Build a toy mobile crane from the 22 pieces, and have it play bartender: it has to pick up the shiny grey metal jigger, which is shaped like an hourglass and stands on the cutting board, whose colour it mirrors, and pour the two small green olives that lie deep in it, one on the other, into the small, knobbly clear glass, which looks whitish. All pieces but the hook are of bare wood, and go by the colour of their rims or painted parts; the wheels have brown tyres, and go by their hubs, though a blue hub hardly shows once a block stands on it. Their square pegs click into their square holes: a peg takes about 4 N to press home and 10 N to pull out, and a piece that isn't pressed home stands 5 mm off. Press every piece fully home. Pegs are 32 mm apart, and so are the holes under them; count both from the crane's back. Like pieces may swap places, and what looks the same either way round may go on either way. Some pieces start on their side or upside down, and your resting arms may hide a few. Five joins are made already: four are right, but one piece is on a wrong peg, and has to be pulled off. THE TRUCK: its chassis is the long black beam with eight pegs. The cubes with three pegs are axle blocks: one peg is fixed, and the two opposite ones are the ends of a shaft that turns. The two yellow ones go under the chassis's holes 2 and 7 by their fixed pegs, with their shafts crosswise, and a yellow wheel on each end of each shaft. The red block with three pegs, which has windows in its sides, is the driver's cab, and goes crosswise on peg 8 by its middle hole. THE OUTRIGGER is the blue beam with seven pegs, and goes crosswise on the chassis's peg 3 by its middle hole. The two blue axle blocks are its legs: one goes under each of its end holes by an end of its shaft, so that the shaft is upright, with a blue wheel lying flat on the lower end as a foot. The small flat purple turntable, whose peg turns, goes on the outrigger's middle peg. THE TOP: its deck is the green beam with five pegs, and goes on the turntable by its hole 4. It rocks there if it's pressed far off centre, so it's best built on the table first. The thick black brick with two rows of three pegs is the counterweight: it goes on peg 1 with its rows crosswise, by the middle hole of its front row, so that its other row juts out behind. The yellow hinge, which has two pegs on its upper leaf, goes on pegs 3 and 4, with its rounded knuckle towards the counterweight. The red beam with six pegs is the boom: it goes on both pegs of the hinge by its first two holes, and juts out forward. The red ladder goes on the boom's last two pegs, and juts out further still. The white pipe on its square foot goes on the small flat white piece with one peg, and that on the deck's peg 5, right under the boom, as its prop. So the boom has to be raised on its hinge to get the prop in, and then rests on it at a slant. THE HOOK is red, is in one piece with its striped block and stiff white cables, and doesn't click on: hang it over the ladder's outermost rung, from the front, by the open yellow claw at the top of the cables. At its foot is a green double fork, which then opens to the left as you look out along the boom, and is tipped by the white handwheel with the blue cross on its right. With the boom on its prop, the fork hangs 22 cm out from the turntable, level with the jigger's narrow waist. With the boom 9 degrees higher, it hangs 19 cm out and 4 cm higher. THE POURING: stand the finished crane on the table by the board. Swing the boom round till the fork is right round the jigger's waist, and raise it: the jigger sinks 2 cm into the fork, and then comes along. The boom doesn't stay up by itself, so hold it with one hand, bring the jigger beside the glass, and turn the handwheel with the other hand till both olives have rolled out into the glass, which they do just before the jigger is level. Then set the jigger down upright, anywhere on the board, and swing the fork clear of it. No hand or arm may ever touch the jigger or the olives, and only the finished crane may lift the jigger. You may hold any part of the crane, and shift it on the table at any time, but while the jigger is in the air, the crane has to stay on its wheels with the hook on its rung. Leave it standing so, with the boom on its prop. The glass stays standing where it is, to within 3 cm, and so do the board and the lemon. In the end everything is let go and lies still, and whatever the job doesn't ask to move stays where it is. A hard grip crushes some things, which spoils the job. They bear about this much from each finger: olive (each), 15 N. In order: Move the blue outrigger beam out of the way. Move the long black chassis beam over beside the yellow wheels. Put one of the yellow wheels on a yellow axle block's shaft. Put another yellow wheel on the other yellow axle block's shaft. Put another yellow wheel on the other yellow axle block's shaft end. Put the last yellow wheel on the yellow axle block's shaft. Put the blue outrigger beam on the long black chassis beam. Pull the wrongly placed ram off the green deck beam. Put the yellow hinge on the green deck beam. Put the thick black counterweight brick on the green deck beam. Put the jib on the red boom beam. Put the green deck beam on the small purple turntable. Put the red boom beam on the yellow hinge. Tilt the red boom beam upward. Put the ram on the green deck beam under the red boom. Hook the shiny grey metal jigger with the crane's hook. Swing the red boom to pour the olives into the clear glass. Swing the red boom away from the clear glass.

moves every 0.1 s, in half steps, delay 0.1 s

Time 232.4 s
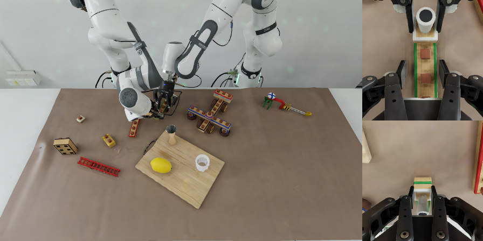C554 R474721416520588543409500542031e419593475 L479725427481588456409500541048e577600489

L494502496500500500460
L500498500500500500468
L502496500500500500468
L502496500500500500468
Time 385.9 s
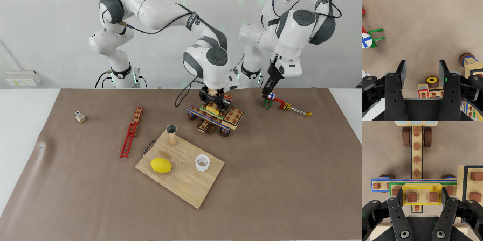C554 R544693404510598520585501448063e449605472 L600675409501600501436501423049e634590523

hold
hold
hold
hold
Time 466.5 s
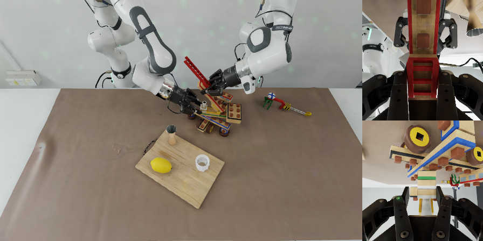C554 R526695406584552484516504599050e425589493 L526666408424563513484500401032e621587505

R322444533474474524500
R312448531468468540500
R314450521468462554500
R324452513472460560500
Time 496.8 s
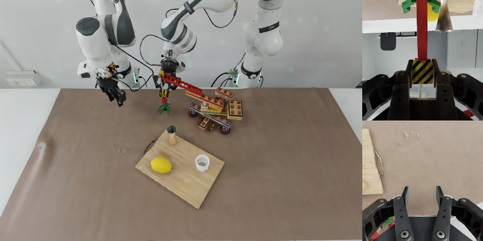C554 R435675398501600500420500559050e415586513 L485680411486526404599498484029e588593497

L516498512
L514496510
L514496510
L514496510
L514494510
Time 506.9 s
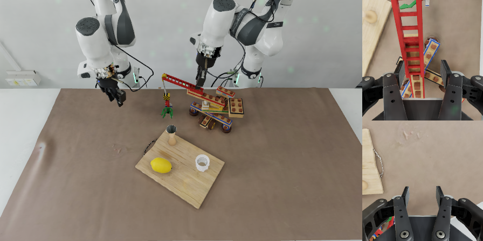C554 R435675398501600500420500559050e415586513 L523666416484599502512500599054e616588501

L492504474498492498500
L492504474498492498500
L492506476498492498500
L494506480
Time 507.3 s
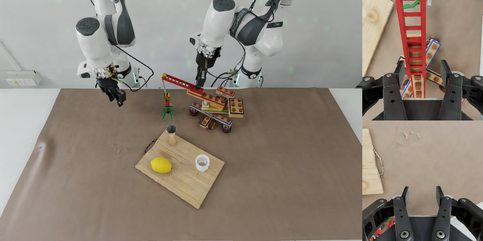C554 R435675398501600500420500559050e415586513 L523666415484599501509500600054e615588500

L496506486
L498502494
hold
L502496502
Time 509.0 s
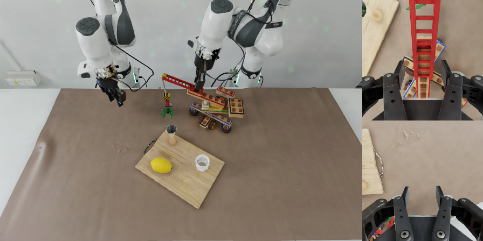C554 R435675398501600500420500559050e415586513 L522667413484599500507501600054e613588499

L504502504
L504504504
L502502502
hold
hold
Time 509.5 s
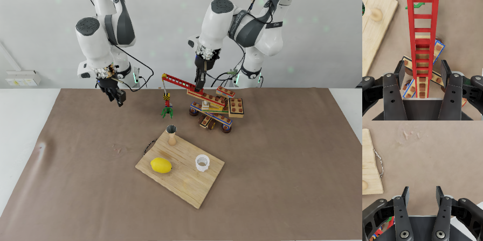C554 R435675398501600500420500559050e415586513 L522667413484599500508501600054e613588499

hold
L500512500
L498524500
L496536500500502502500
L494542498
L492534498
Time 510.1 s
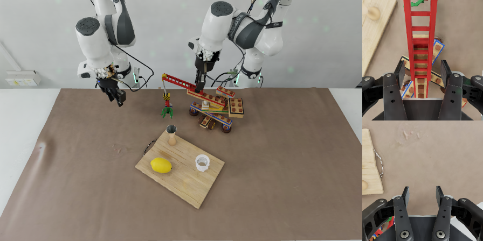C554 R435675398501600500420500559050e415586513 L522671414485599501507500600054e613588499

L490530496
L488526494
L486526494
L486524494
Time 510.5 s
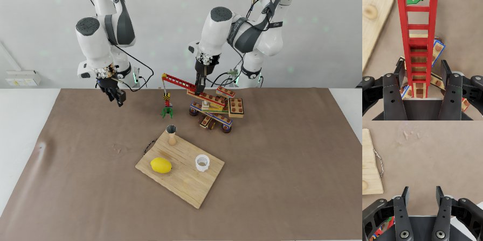C554 R435675398501600500420500559050e415586513 L523674414485599500507501600054e613588499

L484524492
L482526492
L482526492
L482524492
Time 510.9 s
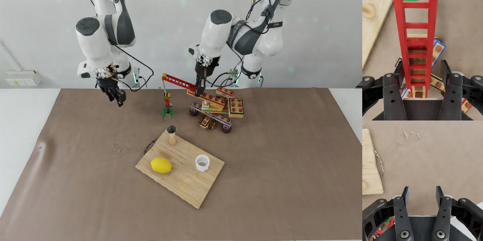C554 R435675398501600500420500559050e415586513 L523677414485599500507501600054e613588499

L480520490
L480514490
L480512490
L480512490
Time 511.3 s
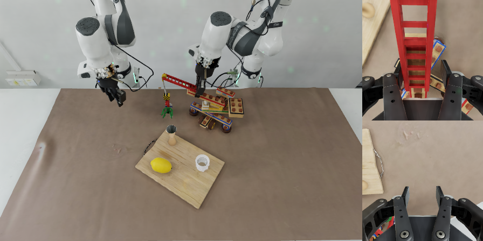C554 R435675398501600500420500559050e415586513 L523678415485599500507501600054e613588499

L480512490
L480510492
L484506492500502502460
L488500494500500502460
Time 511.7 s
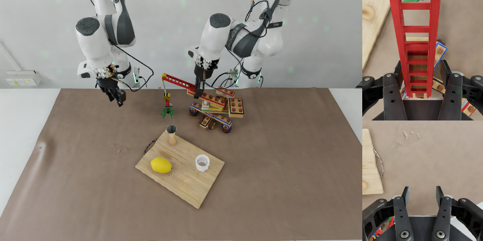C554 R435675398501600500420500559050e415586513 L521680414484599500508501600052e612588499

L492496494500500500460
L496494496500500500464
L498494500500500500468
L500494500502500500468
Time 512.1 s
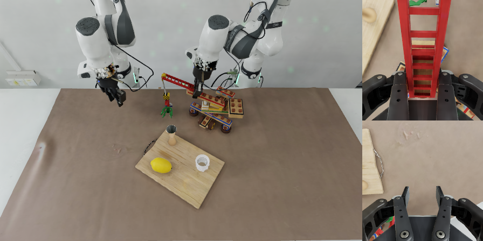C554 R435675398501600500420500559050e415586513 L520680413484599500508502600032e611588498

L502494502502500500468
L502494502
L502494502
L502494502
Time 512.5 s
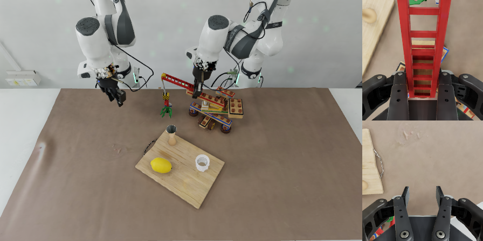C554 R435675398501600500420500559050e415586513 L520680413484599500508501600032e611588498

L502494502
L502496500
L502496500
hold
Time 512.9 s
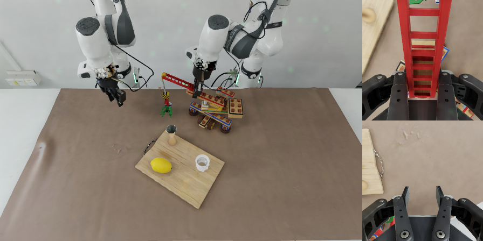C554 R435675398501600500420500559050e415586513 L520679413484599501508501600032e611588498

hold
hold
hold
hold
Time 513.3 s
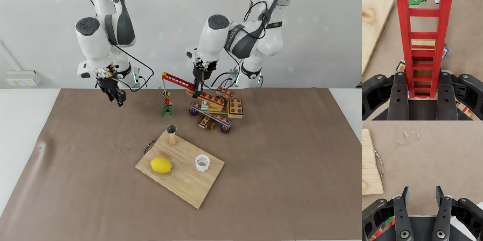C554 R435675398501600500420500559050e415586513 L520679413484599501508501600032e610588498

hold
L498500494500494500490
L494500486500488500490
L492502478500480498490
L488502470500474498490
L486504466500472498490
L486506464500472498490
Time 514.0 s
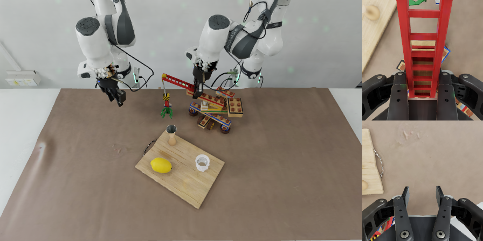C554 R435675398501600500420500559050e415586513 L520679411484599500500500600032e609588497

L490506470500476498490
L490506472500478498490
L492506474500478498490
L494506474500476498490
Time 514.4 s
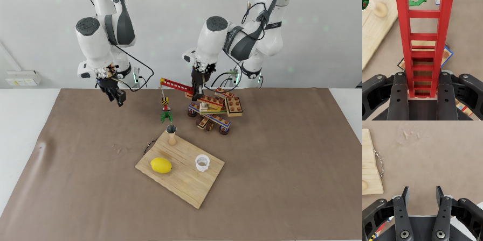C554 R435675398501600500420500559050e415586513 L519679407484599499492500600032e607589496

L494506474498478498490
L494508474498478498490
L496508478498482498490
L498508482498486498490
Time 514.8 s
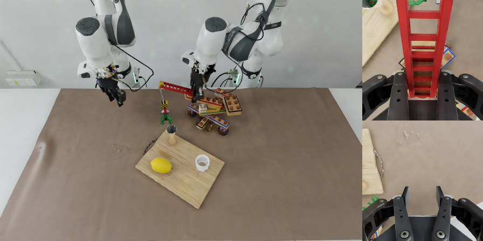C554 R435675398501600500420500559050e415586513 L518679405485599498484500599032e606589495

L500508486498490498490
L500508488498492498490
L500508488498492498490
L500508488498492498490
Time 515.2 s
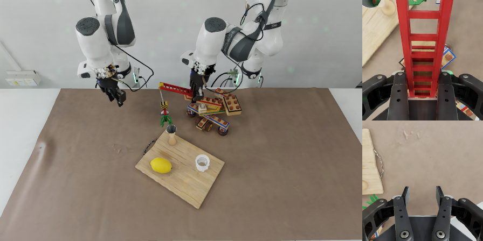C554 R435675398501600500420500559050e415586513 L518679405485599498483500599032e605589494

L500508490498494498490
L500508492
L500506494
L500506498
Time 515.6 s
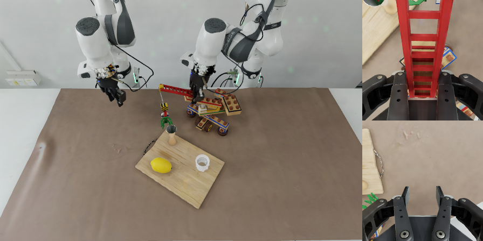C554 R435675398501600500420500559050e415586513 L518679404485599497480500598032e604589494

L502506498
L502506500
L502506500
L504506498
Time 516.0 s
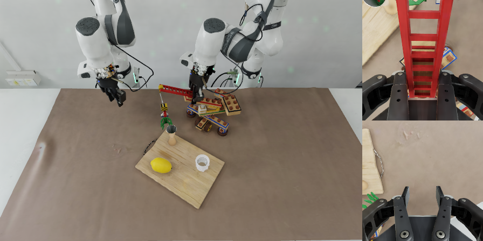C554 R435675398501600500420500559050e415586513 L517679404486599497480500598032e604589494

L504504500
L504504500
L506504502
L506504502
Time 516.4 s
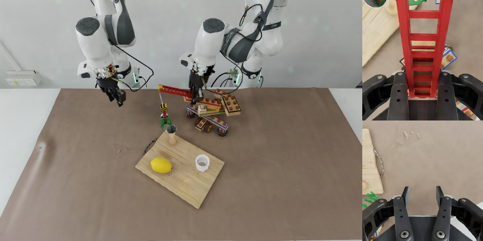C554 R435675398501600500420500559050e415586513 L517679403486599496480501598032e604590494

L506504502
L506504502
L506504502
L506504502
L506504502
L506504502
L506502502
L502502496500494500490
L498500490500488500490
L500500484502478498490
L500500478502472498490
L500500474502470498490
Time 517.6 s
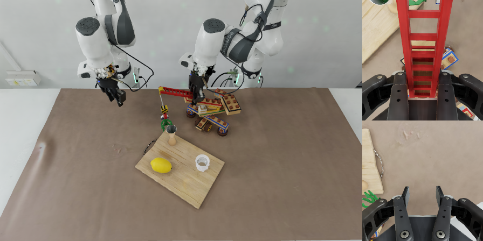C554 R435675398501600500420500559050e415586513 L518679402486599495472501596032e604590494

L498500472500470498490
L494498474500476498490
L494498474500480498490
L494498474500480498490
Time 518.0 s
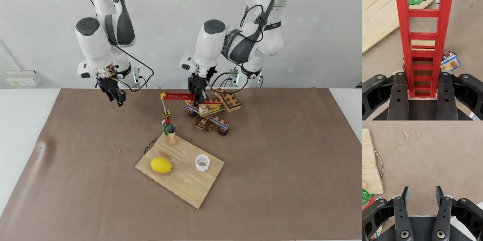C554 R435675398501600500420500559050e415586513 L519680400487599494460500592032e603590493

L492498476500484498490
L492498480500488498490
L492498482500490498490
L492496484500492498490
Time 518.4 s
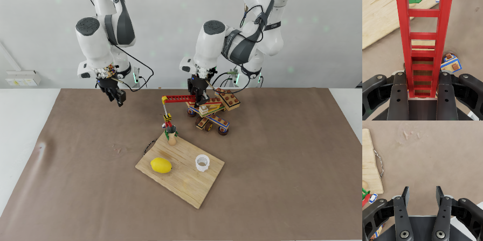C554 R435675398501600500420500559050e415586513 L519680399488599493454501589032e603590493

L490496484500494498490
L490496484500494498490
L492496484500494498490
L492496486500494498490
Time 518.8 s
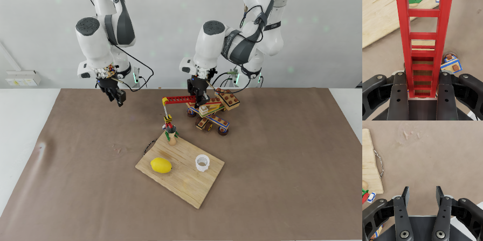C554 R435675398501600500420500559050e415586513 L519680398489599493451501587032e602590492

L496498488502494500490
L498498492
L500498496
hold
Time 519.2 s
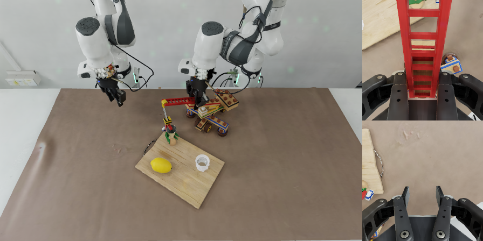C554 R435675398501600500420500559050e415586513 L518680396489599492450501586032e601590492

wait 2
L502496500500498502490
L504494502498500504490
L508492506496502508490
L510488508494502512490
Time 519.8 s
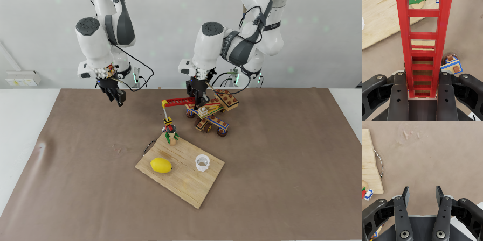C554 R435675398501600500420500559050e415586513 L519680396489599492449502586032e601590492

L514484512492502514490
L518482518492502516490
L522478522492502518490
L522476524492504520490
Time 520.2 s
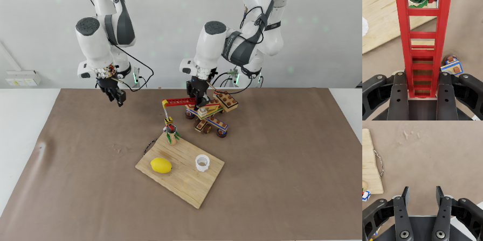C554 R435675398501600500420500559050e415586513 L519679395485598488448502585032e603590493

L522476526492504520490
L520474528492504520490
L518474528492506520490
L516474528492506520490
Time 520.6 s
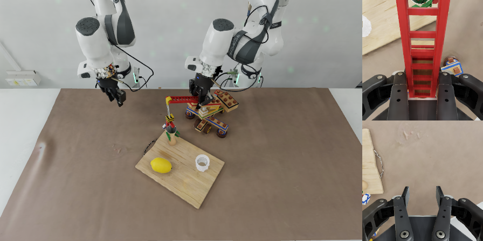C554 R435675398501600500420500559050e415586513 L521677395480597484447502585032e608589495

L514478526494506516490
L510480524496508512490
L508482524498508510490
L506484520498508510490
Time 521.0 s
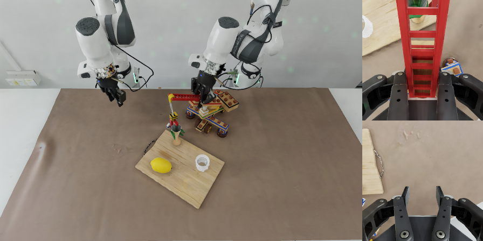C554 R435675398501600500420500559050e415586513 L522677396477596483447502585032e611588497

L506484520498506510490
L506484520498506510490
L506484520500506508490
L504486518500504506490
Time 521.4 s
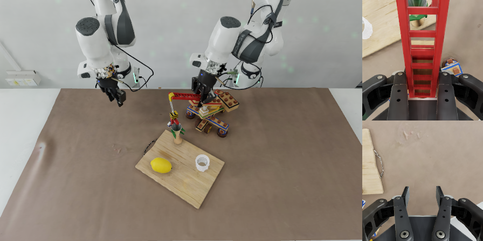C554 R435675398501600500420500559050e415586513 L522676397475595483449502586032e612588498

L502488512
L496490504
L494492498
L492494496
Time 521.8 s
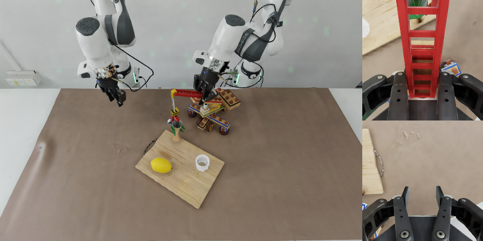C554 R435675398501600500420500559050e415586513 L523675399473595483450501586032e615588500

L492494496
L492494496
L492494496
L492494496
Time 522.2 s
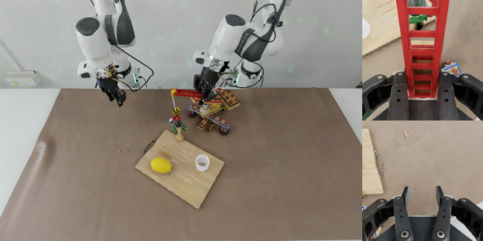C554 R435675398501600500420500559050e415586513 L523675399473595483449501586032e615588500

L492494496
L492496496
L494496498
L496498498
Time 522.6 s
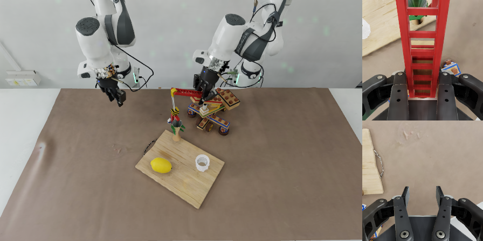C554 R435675398501600500420500559050e415586513 L523674399472595483450501586032e615588500

hold
hold
L498504498
L498504498
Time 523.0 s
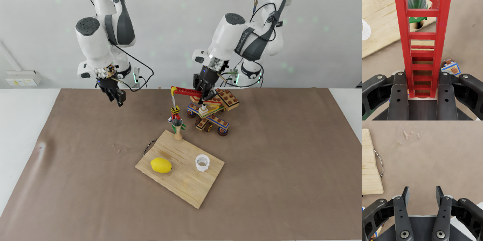C554 R435675398501600500420500559050e415586513 L522674399472594482450501586032e615588500

L498504500
L500504500
hold
hold
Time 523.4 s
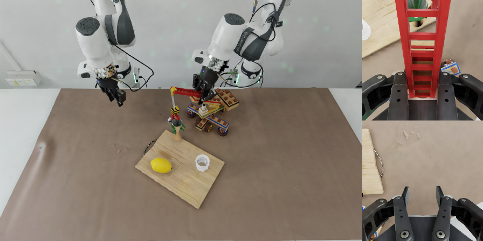C554 R435675398501600500420500559050e415586513 L522674398473595483450501586032e614588499

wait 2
L506508502500496500490
L512510504500494498490
L514512502500486498490
L516512498500480498490
L518512494500476496490
L520512490498474496490
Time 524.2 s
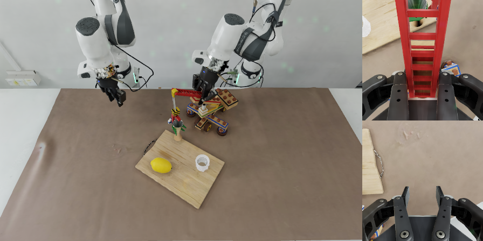C554 R435675398501600500420500559050e415586513 L523674398474595482444500583032e614588499

L518510488498472496490
L518510488498470496490
L518510486498470496490
L516510486496470496490
